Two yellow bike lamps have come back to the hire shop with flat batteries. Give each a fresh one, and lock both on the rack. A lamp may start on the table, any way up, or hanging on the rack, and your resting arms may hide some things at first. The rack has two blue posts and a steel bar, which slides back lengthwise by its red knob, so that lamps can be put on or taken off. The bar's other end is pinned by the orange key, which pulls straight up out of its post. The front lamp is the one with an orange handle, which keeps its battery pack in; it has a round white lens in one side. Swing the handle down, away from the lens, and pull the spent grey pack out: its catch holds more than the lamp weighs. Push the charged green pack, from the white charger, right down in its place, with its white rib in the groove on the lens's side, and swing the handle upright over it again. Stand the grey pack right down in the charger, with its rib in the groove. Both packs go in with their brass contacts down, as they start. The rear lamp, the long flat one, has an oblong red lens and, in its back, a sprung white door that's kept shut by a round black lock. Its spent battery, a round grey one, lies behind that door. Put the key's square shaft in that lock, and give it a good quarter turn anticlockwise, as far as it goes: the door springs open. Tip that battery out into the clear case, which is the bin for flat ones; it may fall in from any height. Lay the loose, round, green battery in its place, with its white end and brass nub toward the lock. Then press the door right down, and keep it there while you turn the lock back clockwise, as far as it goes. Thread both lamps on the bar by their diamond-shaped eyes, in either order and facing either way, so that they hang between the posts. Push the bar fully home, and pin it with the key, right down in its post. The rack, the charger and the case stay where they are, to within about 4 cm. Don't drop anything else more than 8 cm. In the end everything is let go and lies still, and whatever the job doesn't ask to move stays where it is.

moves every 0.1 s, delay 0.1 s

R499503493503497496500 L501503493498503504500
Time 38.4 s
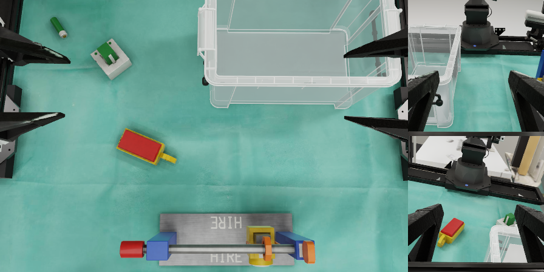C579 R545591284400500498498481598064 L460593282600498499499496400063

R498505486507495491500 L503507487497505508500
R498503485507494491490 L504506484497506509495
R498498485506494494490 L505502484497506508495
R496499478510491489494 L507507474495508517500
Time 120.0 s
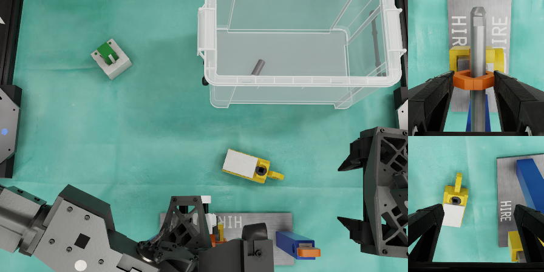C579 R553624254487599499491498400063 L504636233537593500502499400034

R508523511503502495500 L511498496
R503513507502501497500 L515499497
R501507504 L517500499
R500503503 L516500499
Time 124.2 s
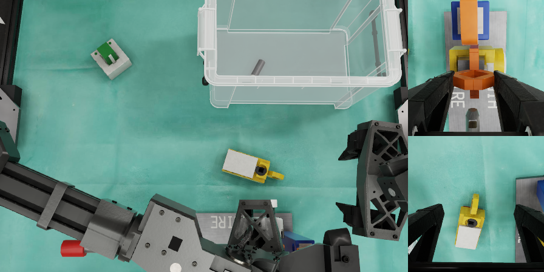C579 R556631258492600502488502401063 L527635232538592499501498400034

hold
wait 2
L499500509
L499500518
L499500529
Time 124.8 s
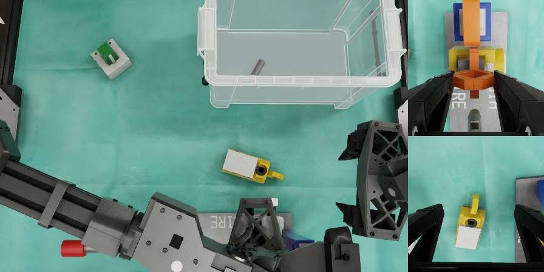C579 R556631258492600502488502401063 L527637234537593499500499400034

L500494537
L488492537498487501490
L475493533496475504490
L459498528495459506490
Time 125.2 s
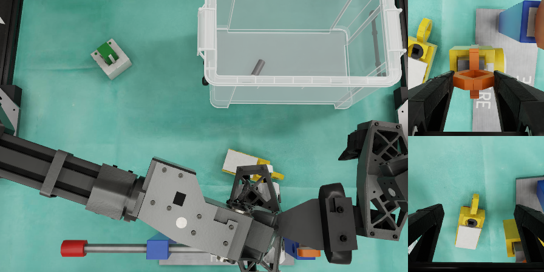C579 R556631258492600502488502401063 L525638245535594501510498401034

L448501525496450508490
R505504506501501500500 L441502525499444507490
R509508512501503501500 L438503524501443505490
R493514522501509507500 L438503523505444502490
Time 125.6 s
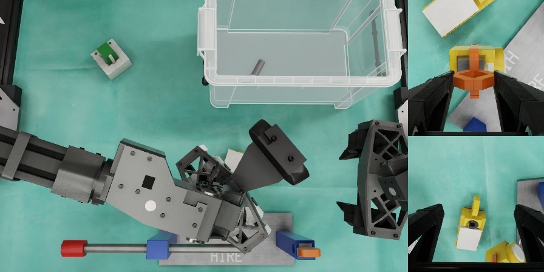C579 R557633259492600503488502401063 L507640256519597517576496435034

R473517529501514514500 L438504522507446501490
R453520524502514514500 L443505520509452500490
R441523515502512510500 L449505519510458499490
R436525504502508506500 L461512514509471499490
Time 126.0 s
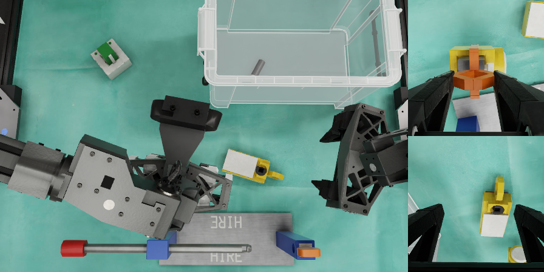C579 R545640267480598507473502404063 L489642264504595532600498495034

R436525498501505504500 L470519510508480500490
R448526496501503502500 L481520505505491501490
R460526496 L488519502503497502490
R475522499 L491515500502500502490
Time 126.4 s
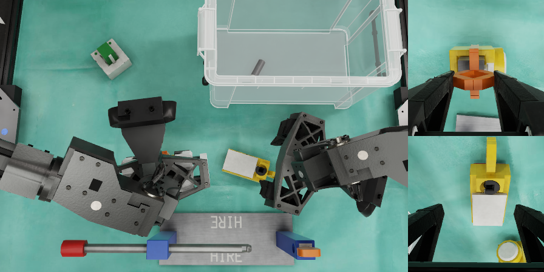C579 R527650266478597510469503405063 L483646267500593536599495512034

R484517501 L492511500502500502490
R490508502 L492509500502501503490
R493501501 L492508500502501503490
R495497500 L492507500502501503490
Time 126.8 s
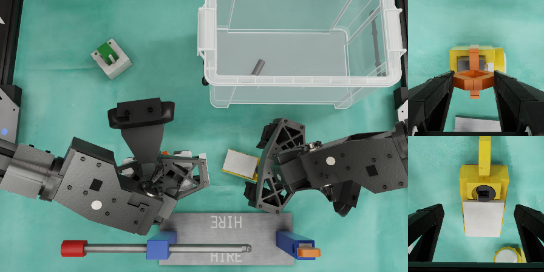C579 R525655266478597510469503405063 L483647267500593536599495513034

R495496500 L492507500502501503490
R495496500 L494505499502501503490
R495496500 L496503500
R496497501 L498502500501500501519
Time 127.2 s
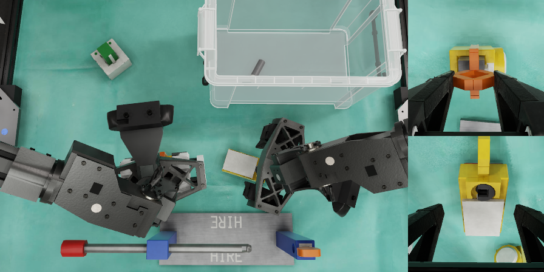C579 R524655266478597510469503405063 L482649267499593538599497512034

R498498501 L498502500500499501519
L499501500500500501514
hold
hold
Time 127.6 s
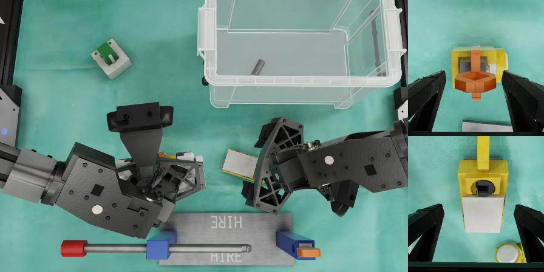C579 R523655266477597510468502405063 L481649267498592538599497512051

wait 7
R496503499500499501500 L500492497
R492508499500498503500 L501484494
R491517499500498502500 L499473492498508501494
R493525502 L498463491495517501494
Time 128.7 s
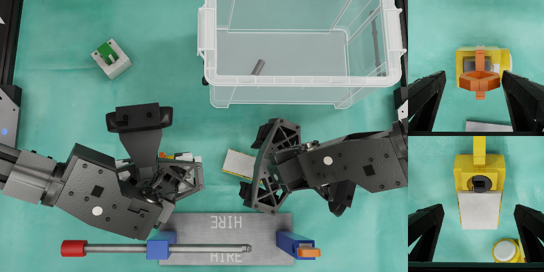C579 R522655266474596509469501405063 L480648266496592539599500511050

R495524502 L492461495491531503483
R496521503 L486465500488541504486
R498513502 L481469505489547503477
R500508502 L480471509490548501484
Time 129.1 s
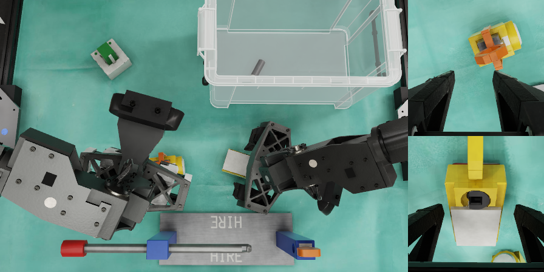C579 R520662266474596509470501405063 L476637264504596529594506467031

R501504502 L480472510492548498480
R501505502 L480473510494547496487
R501504502 L482475509496543493487
R501503501 L484478508497538492494
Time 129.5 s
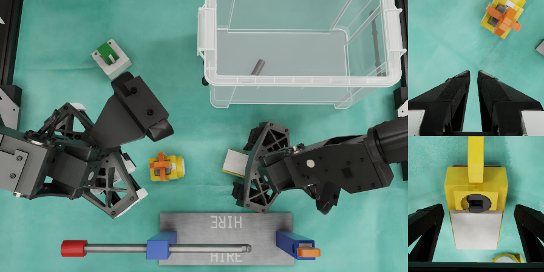C579 R519663266474596509470501405063 L468627266518597514556501417003

R500501500500500500469 L488482507499530492500
R501501500500500500469 L491486505500525493500
R501501500500500500480 L494490504500517494500
R501501500500500500489 L497492504500512495500
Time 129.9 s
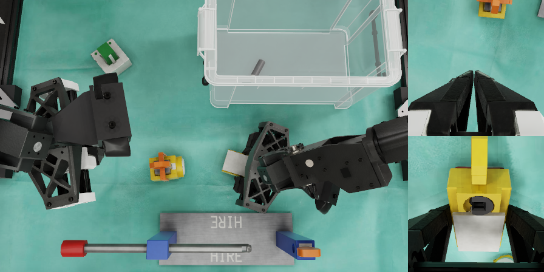C579 R519663266474596509470501405044 L463621268530595503516498401000

R501501500500500500489 L500496503500505497500
R502501500500500500489 L502498503
L502500501
L502499501
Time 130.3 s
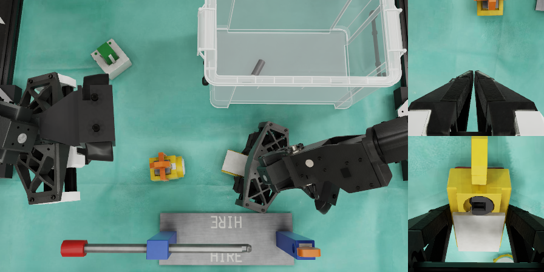C579 R519663266474596509470501405044 L462620268531595502511498401000

R502501501 L503499501
L503499502
L503499502
L502500501
hold
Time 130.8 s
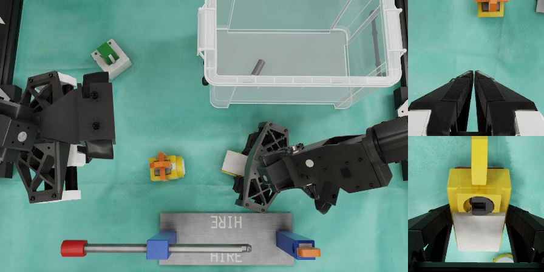C579 R519663266474596509470501405044 L462620269532595502512498401000

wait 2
R501491500
R501481500
R500461498497502504490
R496443496494505509490
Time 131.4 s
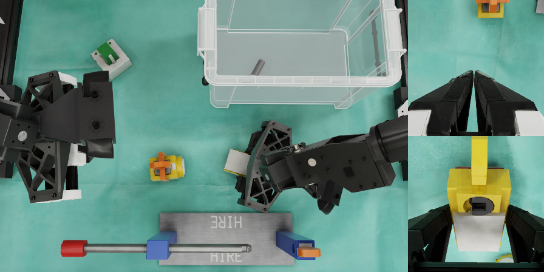C579 R521661266475596509468501405044 L462620269532595502512498401000

R496435492486515509490
R498436489479523507490
R498452486473530499490
R496467483471532494490
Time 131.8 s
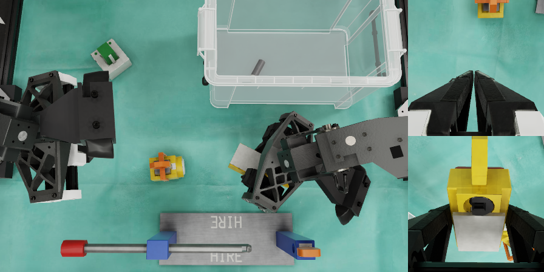C579 R522643264470596498451483415044 L462620269532595502512498401000

R496484482471532487490
R496492482471532484490
R495502481471530480490
R496508481471529478490
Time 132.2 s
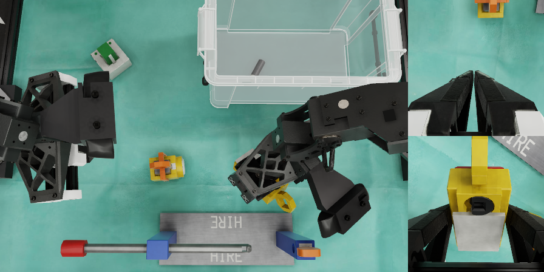C579 R523639260482595476418472449044 L462620269532595502512498401000

R496509480472527477490
R495509478472526476490
R495503473476521480490
R495499469480516484490
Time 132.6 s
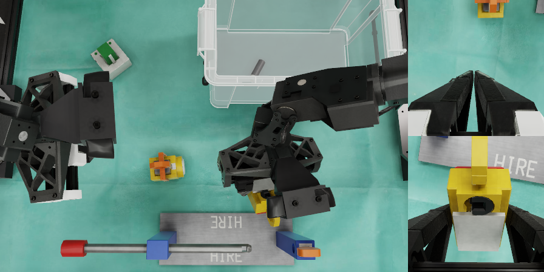C579 R524646254499585447401493490044 L462620269532595502512498401000

R494494466488509492490
R495493464493503498490
R492492468497500501490
R489492474498499502490
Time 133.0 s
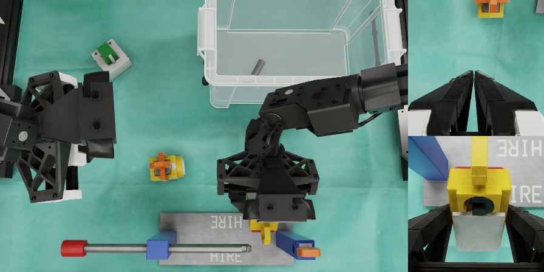C579 R524646245502580440400501499044 L462620269532595502512498401000

R489493484
R491493491
R492493493
R493492493
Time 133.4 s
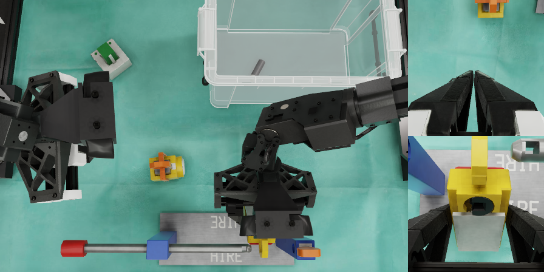C579 R523646243502580440400501498044 L462620269532595502512498401000

R493492494
R494493494
R496495495
R498496496
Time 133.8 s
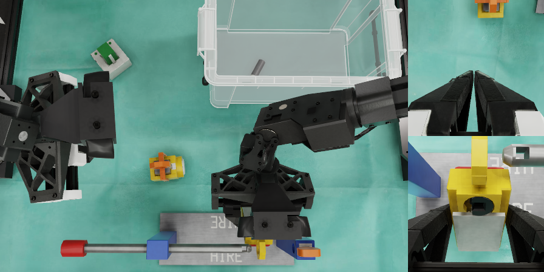C579 R521645242501579439400500498044 L462620269532595502512498401000

R499498498
hold
hold
hold
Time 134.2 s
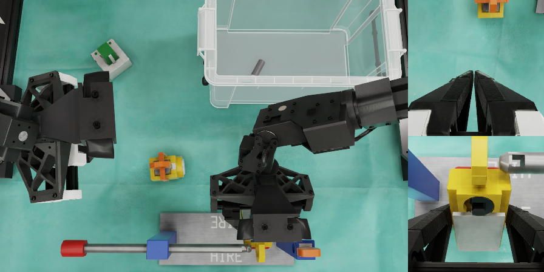C579 R521645241501579439400500498044 L462620269532595502512498401000

hold
R500500501499500499490
R501501502499500497490
R496501502
R493501503
R494500503
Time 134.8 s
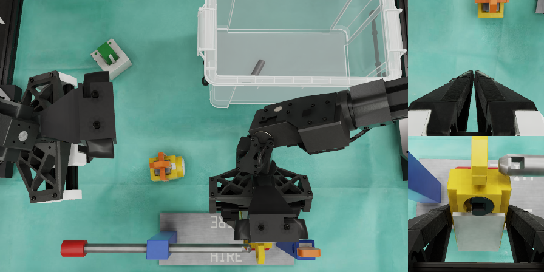C579 R521645240503578438400502497044 L462620269532595502512498401000

R497500503
R498500503
R499501504
R499501504
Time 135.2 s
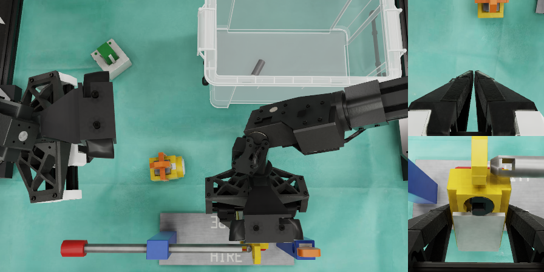C579 R520645240503578438400502497044 L462620269532595502512498401000

R499500504
R495500503
R492500502
R490501501
R489501501
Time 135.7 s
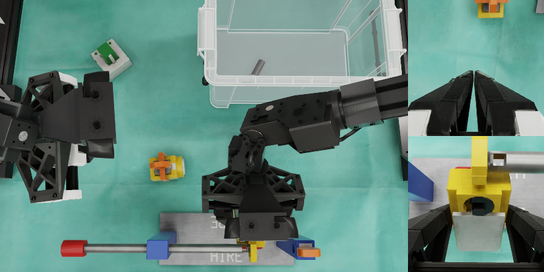C579 R518645241503578438400502498044 L462620269532595502512498401000

R488500501
R488500501
R492500501
R496500501
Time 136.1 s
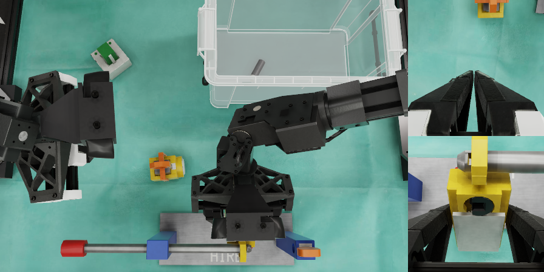C579 R514645241503578438400502498044 L462620269532595502512498401000

hold
hold
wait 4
R498498501
R495497502
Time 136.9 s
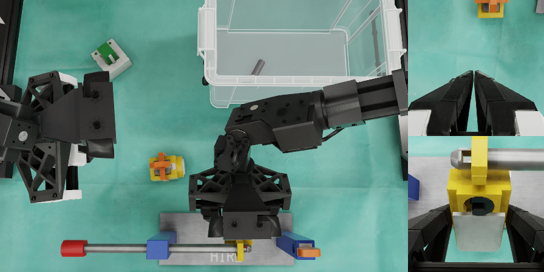C579 R513645241503578438400502498044 L462620269532595502512498401000

R496498502
R497500502
R493501501
R487501500
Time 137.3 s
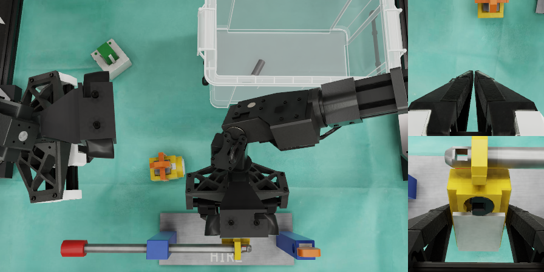C579 R512644242503578438400502498044 L462620269532595502512498401000

R480502500
R476500500
R474500501
R475500501
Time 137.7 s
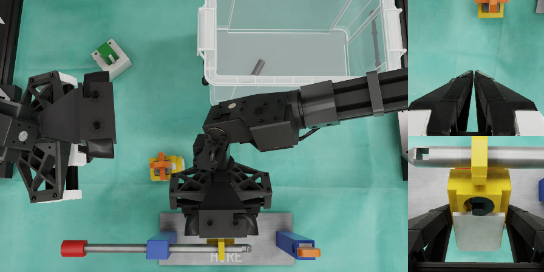C579 R504645242503578438400503498044 L462620269532595502512498401000

R474499500
R475500500
R478499500
R481498500
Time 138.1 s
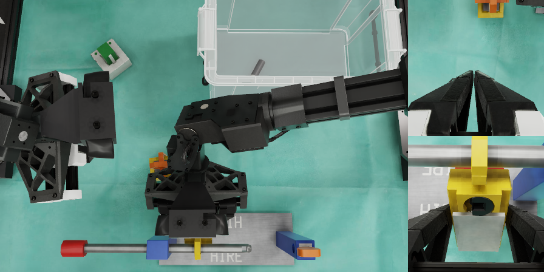C579 R496645242504578438400503498044 L462620269532595502512498401000

R489499500
R494497500
R498498500
R498497500
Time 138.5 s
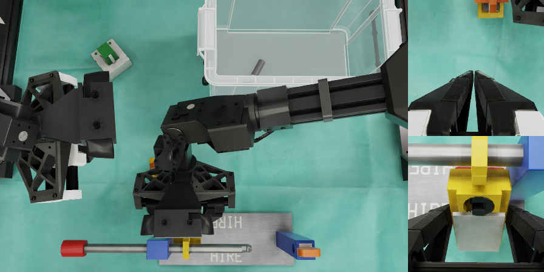C579 R493645242504578438400503498044 L462620269532595502512498401000

R499499500500500501514
R499498500500500501509
R499498500500500501506
R499498500
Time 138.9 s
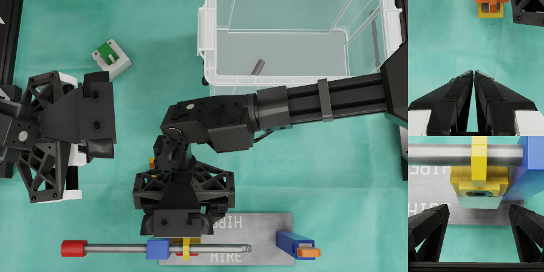C579 R493645242504578438400503498053 L462620269532595502512498401000

hold
R499498499
R500492506
R500485511
